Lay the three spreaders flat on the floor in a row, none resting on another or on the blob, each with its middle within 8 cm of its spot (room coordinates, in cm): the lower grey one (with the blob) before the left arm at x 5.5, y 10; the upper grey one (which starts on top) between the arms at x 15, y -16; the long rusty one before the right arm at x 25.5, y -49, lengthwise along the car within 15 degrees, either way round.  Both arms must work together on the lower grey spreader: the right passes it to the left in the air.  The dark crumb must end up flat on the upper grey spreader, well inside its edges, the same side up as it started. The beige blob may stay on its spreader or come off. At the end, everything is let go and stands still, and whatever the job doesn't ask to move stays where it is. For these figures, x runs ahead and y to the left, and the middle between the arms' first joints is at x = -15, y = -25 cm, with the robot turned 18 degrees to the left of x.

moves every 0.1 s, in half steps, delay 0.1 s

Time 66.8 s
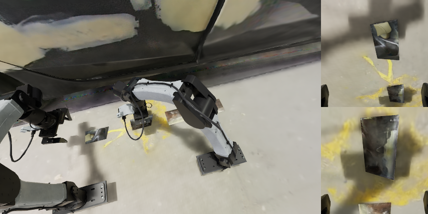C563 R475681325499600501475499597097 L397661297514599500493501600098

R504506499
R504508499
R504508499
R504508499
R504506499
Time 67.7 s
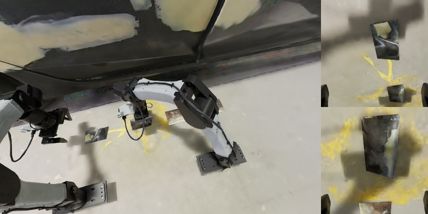C563 R475681325499600501475499597097 L397661297514599500493501600098

hold
hold
hold
hold
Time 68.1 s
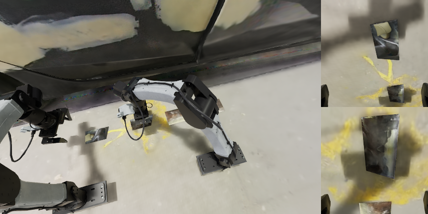C563 R475681325499600501475499597097 L397661297514599500493501600098

hold
hold
hold
hold
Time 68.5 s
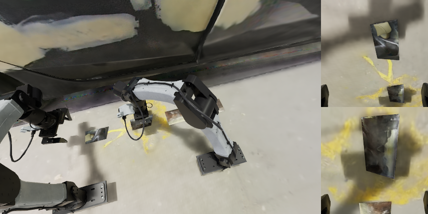C563 R475681325499600501475499597097 L397661297514599500493501600098

hold
hold
hold
hold
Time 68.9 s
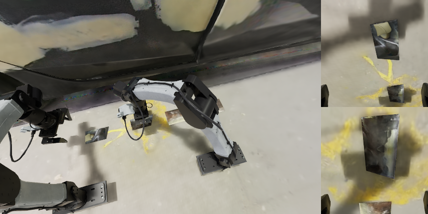C563 R475681325499600501475499597097 L397661297514599500493501600098

done
